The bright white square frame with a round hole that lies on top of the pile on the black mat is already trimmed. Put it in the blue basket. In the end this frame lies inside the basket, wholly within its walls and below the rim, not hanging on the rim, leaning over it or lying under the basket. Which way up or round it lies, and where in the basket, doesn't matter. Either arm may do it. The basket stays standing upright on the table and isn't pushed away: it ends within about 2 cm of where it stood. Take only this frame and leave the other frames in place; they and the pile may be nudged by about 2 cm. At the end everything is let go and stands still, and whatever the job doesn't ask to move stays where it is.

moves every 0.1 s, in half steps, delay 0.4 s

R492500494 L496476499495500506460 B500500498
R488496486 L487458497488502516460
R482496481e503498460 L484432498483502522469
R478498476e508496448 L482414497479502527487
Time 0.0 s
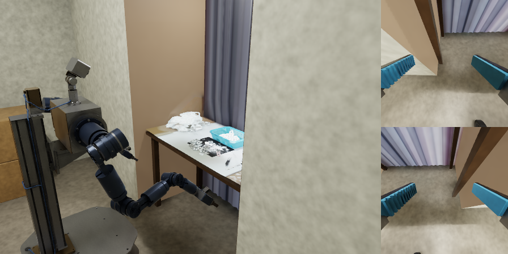C520 R534743601559570541557500418092e437698523 L391753764555569548562505421091e290701688 E500536

R476498472 L480406497477502530495
R472498471 L477400497476502532500
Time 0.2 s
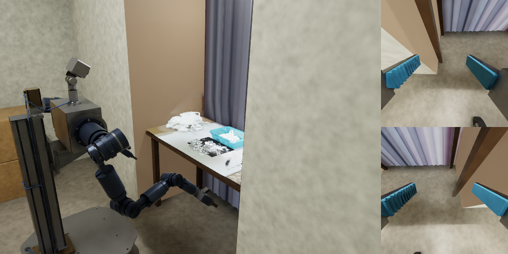C520 R533743601559570541557500418092e436698523 L390751764554570546562505421074e290701689 E500536

R472498471e491496453 L480394500476504532500
R472498471e496492449 L480392500476504532500
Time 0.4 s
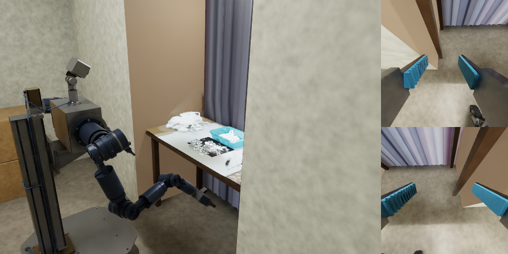C520 R530743599559570541557501418092e435698518 L388742763547579539560505420047e295699699 E500536

R475498473 L482396501478502528500
R478496476 L483396499478502528500
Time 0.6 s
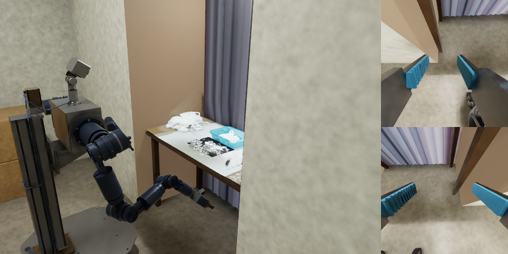C520 R527743597558570541557500418092e434698514 L387731763538587531558504419044e304695709 E500536

R483496479 L484408501480502525500
R483498482 L487420497483502522500
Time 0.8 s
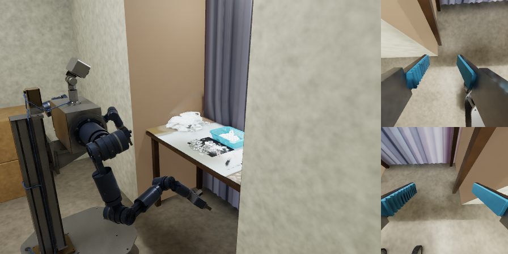C520 R523743594558570541557501418092e433698509 L385719762528593522556503417044e315688719 E500536

R487498485e496494476 L490436500487500517500e528428542
R489496484e498494476 L490450500489500514500e512436540
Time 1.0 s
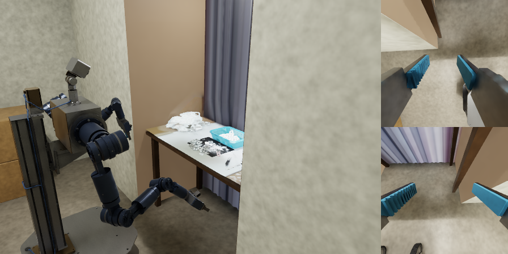C520 R520743591558570541557500418092e431698506 L383708762517597514555502416044e325679727 E500536

R496496489 L492474501494500508500
R501496496 L497494500
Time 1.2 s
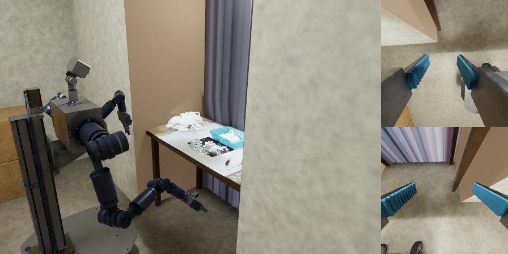C520 R518744590558570541557500418092e429697504 L382699762509599507554501416044e332669732 E500536

R504494498 L497502500
R504496498 L496502499
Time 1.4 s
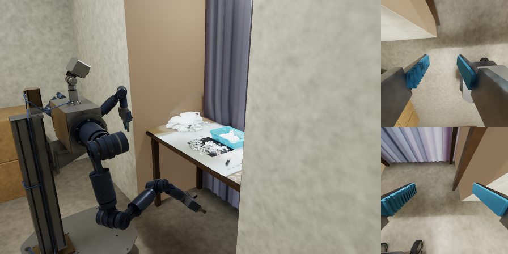C520 R516744588558570541557500418092e428697501 L381693762503600502553500415044e335662736 E500536

R504496498 L496502499
R504494498
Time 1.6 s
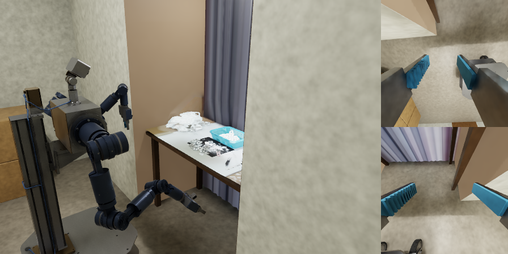C520 R515744587558570541557500418092e428697500 L381690762502600501553500415044e336659738 E500536

R504496498
hold
hold
